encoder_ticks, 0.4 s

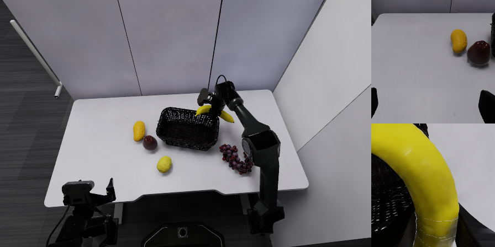R joints 19 122 -108 -4 67 -48, 473 -178 141, 27 3 -96, 87 -43 23, 33. L joints 4 0 -29 -1 63 8, 123 297 226, 86 5 -51, 2 -100 -5, 100. Camera -103 0 925, 55 -4 -84, -6 -100 0
2265,3439,814,1998,2807,1497,33,2089,2049,1722,2035,2761,2137,100

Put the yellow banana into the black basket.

2356,3439,795,1969,2807,1546,0,2089,2049,1722,2035,2761,2137,100
